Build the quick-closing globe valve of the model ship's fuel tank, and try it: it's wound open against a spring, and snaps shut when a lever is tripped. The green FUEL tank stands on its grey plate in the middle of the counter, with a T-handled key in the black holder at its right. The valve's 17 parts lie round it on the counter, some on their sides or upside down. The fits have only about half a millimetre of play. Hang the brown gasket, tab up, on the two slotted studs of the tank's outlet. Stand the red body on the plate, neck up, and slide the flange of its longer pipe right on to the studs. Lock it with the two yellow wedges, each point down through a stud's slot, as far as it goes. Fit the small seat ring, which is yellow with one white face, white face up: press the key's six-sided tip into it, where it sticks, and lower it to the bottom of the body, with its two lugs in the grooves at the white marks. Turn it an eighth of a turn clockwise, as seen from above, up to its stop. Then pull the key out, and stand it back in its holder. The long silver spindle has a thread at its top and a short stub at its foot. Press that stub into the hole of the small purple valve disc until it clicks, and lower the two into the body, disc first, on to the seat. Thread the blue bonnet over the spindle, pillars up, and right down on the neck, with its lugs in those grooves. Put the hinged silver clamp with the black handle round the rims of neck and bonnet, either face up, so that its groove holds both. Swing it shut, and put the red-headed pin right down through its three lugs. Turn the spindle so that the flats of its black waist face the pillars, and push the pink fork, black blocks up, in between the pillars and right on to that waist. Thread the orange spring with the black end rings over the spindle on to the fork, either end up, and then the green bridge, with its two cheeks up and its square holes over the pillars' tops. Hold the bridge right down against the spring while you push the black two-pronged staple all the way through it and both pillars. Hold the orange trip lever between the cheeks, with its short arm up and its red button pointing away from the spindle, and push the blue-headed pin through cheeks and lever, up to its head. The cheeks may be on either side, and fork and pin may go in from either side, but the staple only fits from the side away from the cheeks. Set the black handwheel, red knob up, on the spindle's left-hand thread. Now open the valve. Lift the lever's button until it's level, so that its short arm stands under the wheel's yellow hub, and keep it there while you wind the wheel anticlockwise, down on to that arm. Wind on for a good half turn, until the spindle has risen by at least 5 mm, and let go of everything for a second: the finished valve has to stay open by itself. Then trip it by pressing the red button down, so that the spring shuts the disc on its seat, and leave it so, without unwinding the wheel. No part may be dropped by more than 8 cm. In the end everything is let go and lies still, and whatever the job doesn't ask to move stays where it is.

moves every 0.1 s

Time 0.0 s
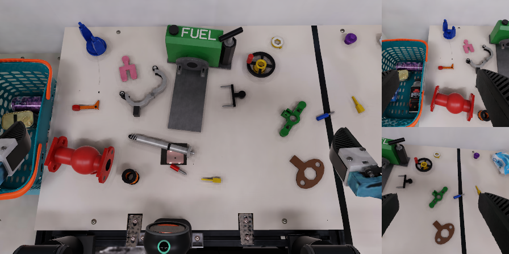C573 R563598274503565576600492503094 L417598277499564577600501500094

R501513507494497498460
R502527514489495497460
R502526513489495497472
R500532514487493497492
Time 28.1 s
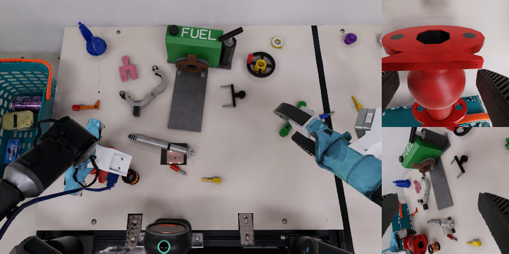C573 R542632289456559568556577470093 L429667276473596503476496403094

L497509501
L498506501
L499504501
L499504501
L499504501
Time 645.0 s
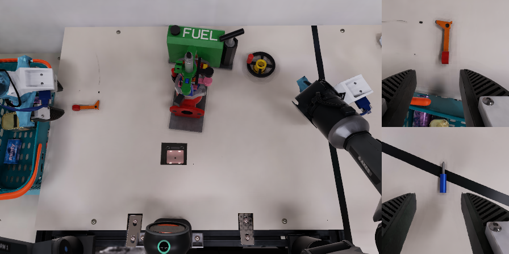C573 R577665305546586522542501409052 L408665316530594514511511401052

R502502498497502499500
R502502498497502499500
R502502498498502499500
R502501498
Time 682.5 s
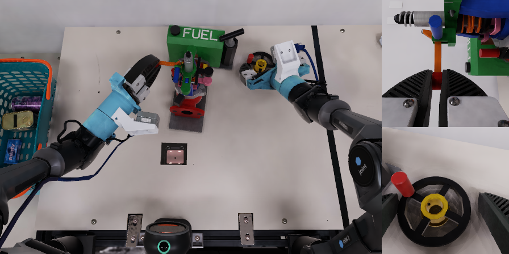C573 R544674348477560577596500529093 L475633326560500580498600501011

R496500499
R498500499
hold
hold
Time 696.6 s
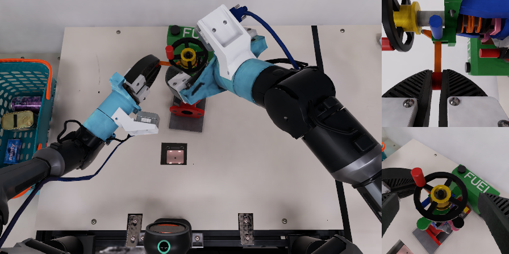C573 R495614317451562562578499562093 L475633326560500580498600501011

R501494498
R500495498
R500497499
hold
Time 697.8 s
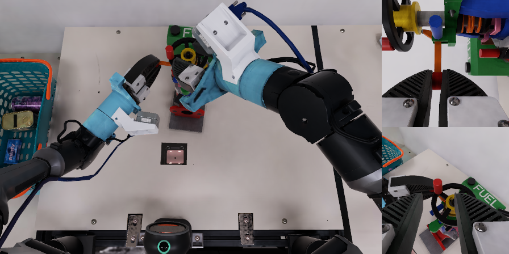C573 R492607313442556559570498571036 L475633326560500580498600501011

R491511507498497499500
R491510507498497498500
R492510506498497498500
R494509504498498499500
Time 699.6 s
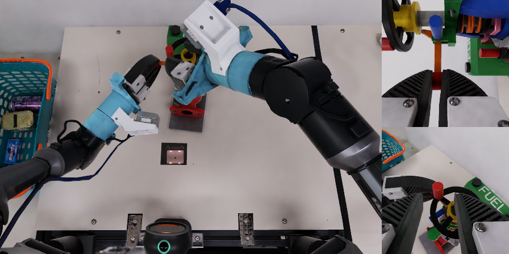C573 R488612317441559555568499574036 L475633326560500580498600501011

R490507508
R490504506
R490502506
R490501506
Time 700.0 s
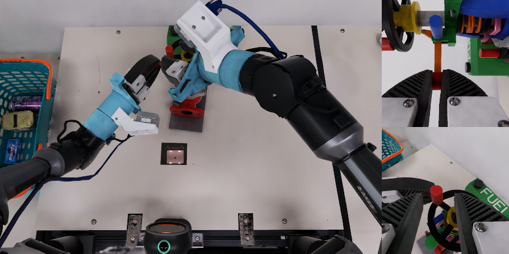C573 R486615320441559555567499574036 L475633326560500580498600501011

R491502505
R493501503
R493501503
R492501504
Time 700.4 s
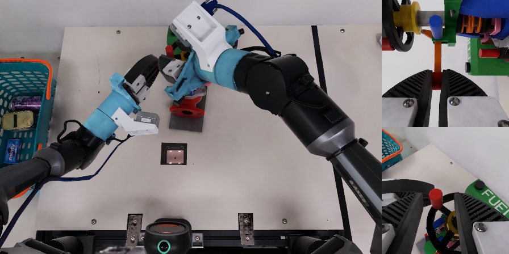C573 R484617321441559555567499574036 L475633326560500580498600501011

R492501504
R494500503
R495499501
R496497500
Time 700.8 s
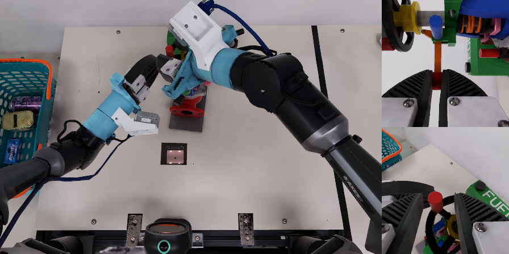C573 R483618322441559555567499574036 L475633326560500580498600501011

R496497500
R497497500
R497497500
R497498500
R498499500
hold
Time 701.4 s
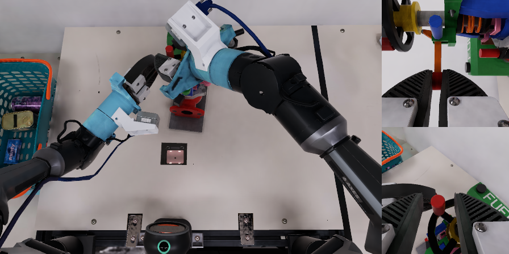C573 R482617322440558555567499574036 L475633326560500580498600501011

hold
hold
R500500500500500500464
R500500500500500500464
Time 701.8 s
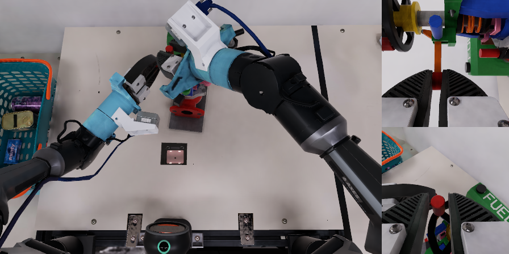C573 R482617322440558555567498574018 L475633326560500580498600501011

R500500500500500500479
R500500500500500500487
R500500500500500500487
R500500500500500500487
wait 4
R501501494
R502501489
R505502485
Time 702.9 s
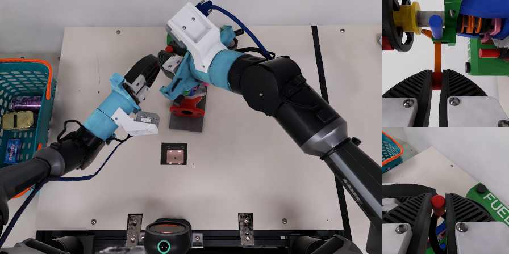C573 R482617321440557556567498574015 L475633326560500580498600501011

R508502482
R511502483
R513503485
R516502487
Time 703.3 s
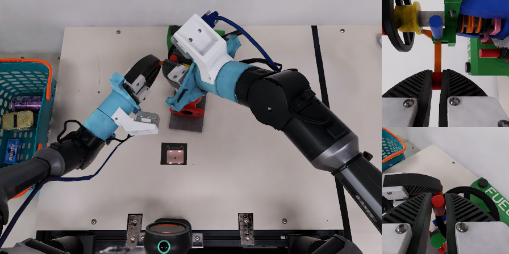C573 R485617316440557556567498574015 L475633326560500580498600501011

R517503488
R518502491
R519502493
R520502496
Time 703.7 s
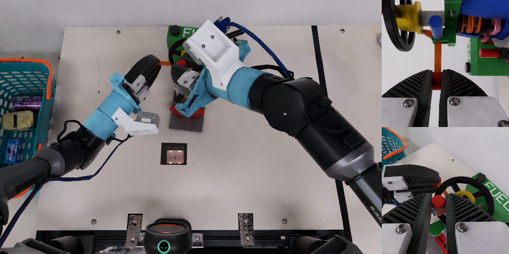C573 R488618314439557555567499575015 L475633326560500580498600501011

R521502498
R521502502
R521501504
R520501507
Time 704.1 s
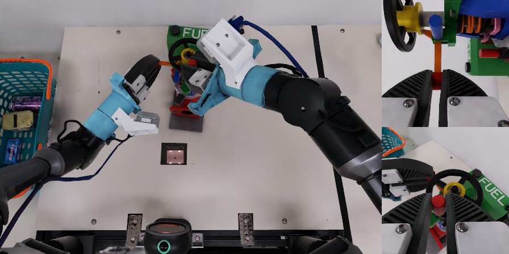C573 R494618315439557554566500575015 L475633326560500580498600501011

R519501510
R517500513
R515500515
R511500517
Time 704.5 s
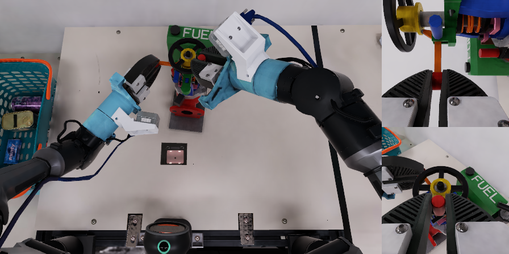C573 R498618317438557554566500575015 L475633326560500580498600501011

R509499519
R508499522
R507499525502502498490
R503499526503502499490
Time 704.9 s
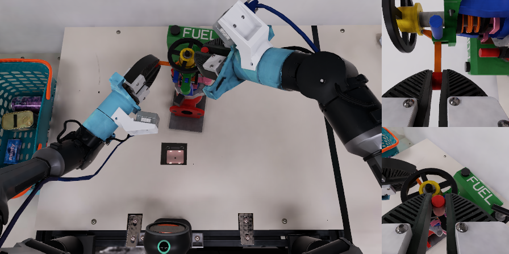C573 R499618322439558553566501575015 L475633326560500580498600501011

R498499524503502499490
R494499520
R492499516
R489499513
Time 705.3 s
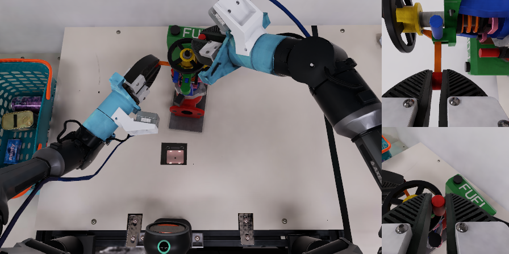C573 R498618328440557555567499574015 L475633326560500580498600501011

R488499511
R491499506
R491499504
R491499502
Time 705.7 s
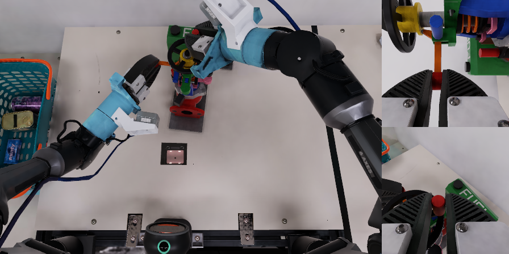C573 R495618331440558556567499574015 L475633326560500580498600501011

R490499502
R493499501
R492499500
R491499499
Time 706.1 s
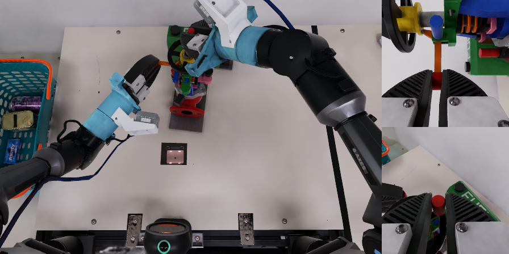C573 R492618332440558556568499574015 L475633326560500580498600501011

R490499499
R490499498
R493499498
R495499498
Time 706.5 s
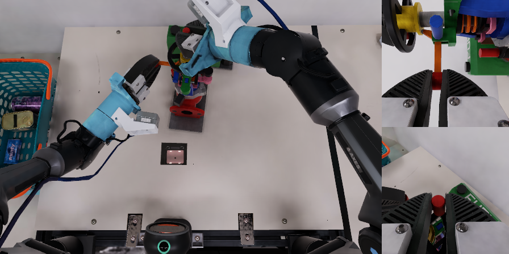C573 R490618332440558556568499573015 L475633326560500580498600501011

R497499498
R497499498
R498499498
R498499498
R498499498
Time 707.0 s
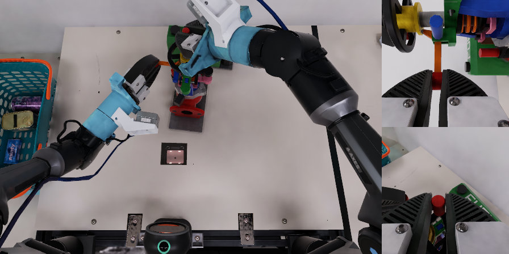C573 R490618332441558556568499574015 L475633326560500580498600501011

R498499498
R498499498
R499499499
R499500499
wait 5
R495500499
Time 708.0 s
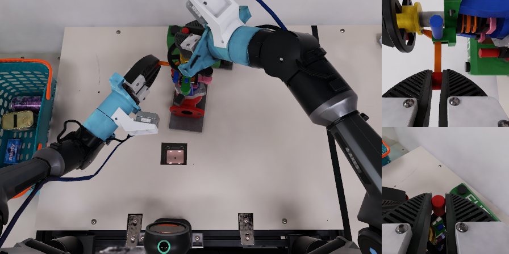C573 R490618332441558556568498574015 L475633326560500580498600501011

R491500498
R488500497
R488500496
R489500495
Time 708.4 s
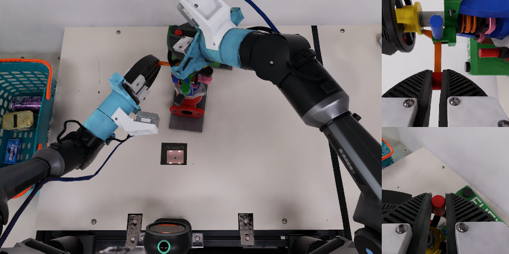C573 R486618331440558555567498574015 L475633326560500580498600501011

R490500495
R492500494
R495499495
R498499497
